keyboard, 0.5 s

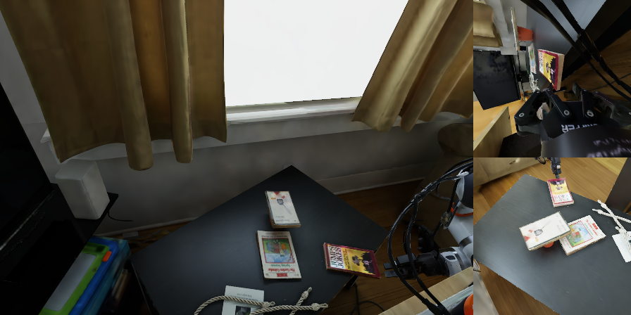R 597 855 472, -90 43 4, 43 90 -2, 55. Camera 872, 4 62 79, 100 -6 0

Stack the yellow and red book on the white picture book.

> a45 f4 q1 l1
